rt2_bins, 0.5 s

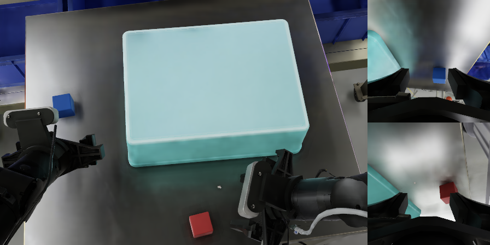R 199 -84 60, 22 52 -82, -92 38 0, 65. L 345 197 56, 57 -14 -81, 8 99 -11, 65. Camera 66 29 763, 38 -5 -92, -14 -99 0

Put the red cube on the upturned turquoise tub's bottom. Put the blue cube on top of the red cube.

0 122 151 130 124 125 183 61 161 136 129 141 127 144 61
